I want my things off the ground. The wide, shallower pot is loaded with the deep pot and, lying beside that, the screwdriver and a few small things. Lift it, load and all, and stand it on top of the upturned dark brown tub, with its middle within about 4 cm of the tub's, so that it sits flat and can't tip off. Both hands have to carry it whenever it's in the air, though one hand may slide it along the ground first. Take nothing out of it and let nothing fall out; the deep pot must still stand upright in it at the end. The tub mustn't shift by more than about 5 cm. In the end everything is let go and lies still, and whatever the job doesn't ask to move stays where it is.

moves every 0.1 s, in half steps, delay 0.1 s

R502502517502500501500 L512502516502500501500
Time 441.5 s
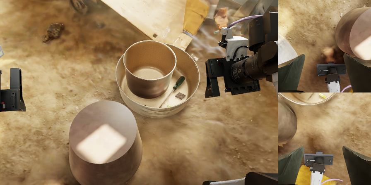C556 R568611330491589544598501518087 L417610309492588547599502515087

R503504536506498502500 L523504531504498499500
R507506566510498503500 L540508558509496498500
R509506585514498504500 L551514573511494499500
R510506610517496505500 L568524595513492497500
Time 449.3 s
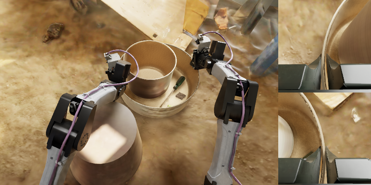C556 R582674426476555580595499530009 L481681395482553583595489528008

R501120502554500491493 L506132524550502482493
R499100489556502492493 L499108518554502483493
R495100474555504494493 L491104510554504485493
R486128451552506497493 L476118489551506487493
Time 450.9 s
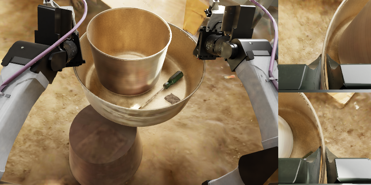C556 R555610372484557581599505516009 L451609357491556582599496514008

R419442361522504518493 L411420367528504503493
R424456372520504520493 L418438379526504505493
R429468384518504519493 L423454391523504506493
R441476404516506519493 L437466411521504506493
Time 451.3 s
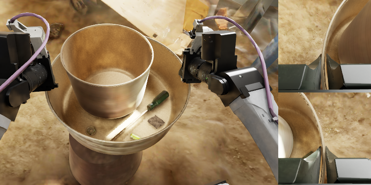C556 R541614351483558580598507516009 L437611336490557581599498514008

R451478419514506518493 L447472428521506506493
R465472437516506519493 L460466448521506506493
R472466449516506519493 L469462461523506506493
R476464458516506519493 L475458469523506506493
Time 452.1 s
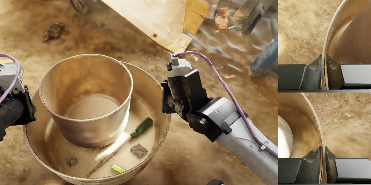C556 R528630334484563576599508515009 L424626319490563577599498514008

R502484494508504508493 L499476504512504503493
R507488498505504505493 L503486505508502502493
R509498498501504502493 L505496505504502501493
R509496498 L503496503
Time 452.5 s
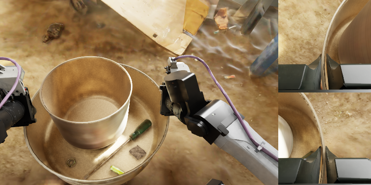C556 R528632334484563576599508515009 L424627319490562577599499514008

R505496497 L503496503
R505496497 L503496503
R507496498 L503496503
R507494498 L503496503
R507496498 L503496503
R507494498 L503496503
R507494498 L503496503
R507494498 L503496503
R507494498 L503496503
R507494498 L503496503
R505494497 L503496503
R505494497 L503496503
R505494497503502503533 L503496503502502499533
R505494497503502503533 L503494503502502499533
R504484493504502501524 L503486497502502499523
R504470491506500502500 L504474491
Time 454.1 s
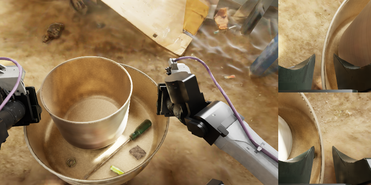C556 R529633333484564575599509514040 L424628319490562578599499514040

R507446481510500503500 L505450481508502500500
R511424474511502505500 L506426470512500501500
R513392466517502507500 L506388460520500503500
R510366461524502511500 L509362451526500505500
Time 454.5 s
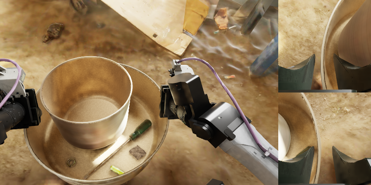C556 R531630330485565574599508513040 L425626316490564576599499514040

R511366459524502511500 L509362449526502505500
R515376460522504510500 L509376449524502504500
R515400467519504507500 L508400455518502503500
R513416473517504507500 L508418461516502502500
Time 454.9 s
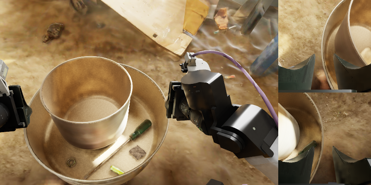C556 R533614322482559578598510515040 L426610309489558581599499514040

R505448489510504503500 L503448482508504500500
R495474505505504497500 L498476499502504499500
R494484507 L499484502
R495484503 L502482499
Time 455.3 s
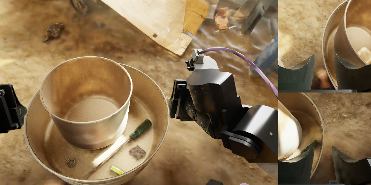C556 R533610321483558580599510514040 L426606307489556582599499514040

R498476499 L502476494
R501472498506502502500 L503472490506502502500
R501472498506502502500 L503472490506502502500
R500472500506500502500 L503470490508502502500
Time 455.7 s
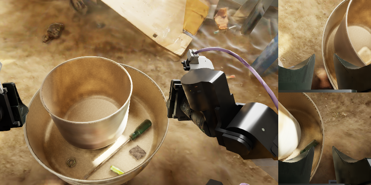C556 R532611321484559579599509513040 L426607308490558581599498514040

R500472500508500500500 L503470490508502502500
R500472500508500500500 L503470490508502502500
R500472500506500500500 L503470490508502502500
R500472500506500500500 L503470490508502502500
R500472500508500500500 L503470490508502502500
R500472500508500502500 L503474490506502502500
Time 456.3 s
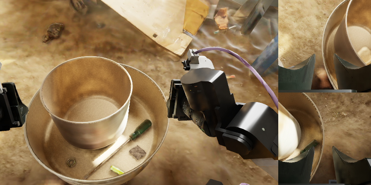C556 R532611321484559579599509513040 L426606308490558581599499514040

R500472500508500500500 L502482492
R500474500508500500500 L501490496
R500472500508500502500 L501496496
R500472500508500502500 L501496496
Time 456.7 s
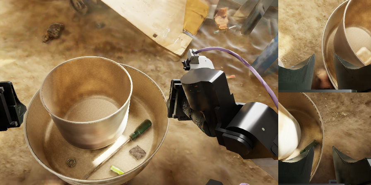C556 R532611321484559579599509513040 L426604307490556582599499513040

R500474500506500500500 L501496498
R500474500506500502500 L501496498
R500472500508500502500 L501496498
R500472500508500502500 L501496498
R500472500508500502500 L501496498
R500472500508500502500 L501496498
R500474500506500502500 L501496498
R501476498506500500500
R501484498
R501490498
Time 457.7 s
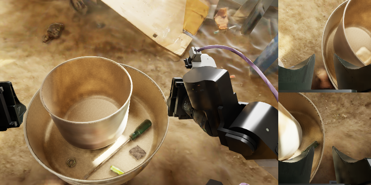C556 R532609321484558580599510513040 L426604307490556582599499513040

R502490499
R501490498
R501492498
R501492498
R500492500
R501492498
R501492498
R500492500
R500492500
R501492498
R501492498
R501492498
R500492500
R500492500
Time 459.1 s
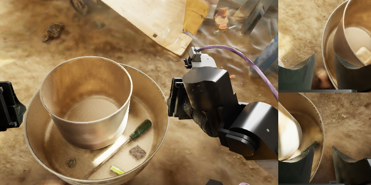C556 R532609321484557580599509513040 L426604307490556582599499513040

R500494500
hold
hold
R500496500
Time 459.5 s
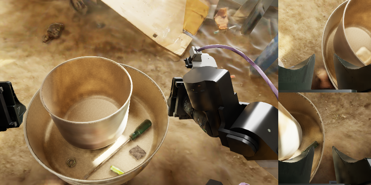C556 R532608321484557581599509513040 L426604307490556582599499513040

hold
hold
hold
hold
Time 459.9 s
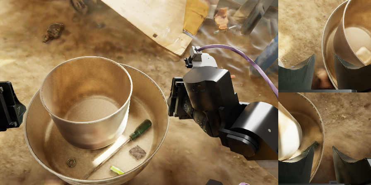C556 R532608321484557581599509513040 L426604307490556582599499513040

done
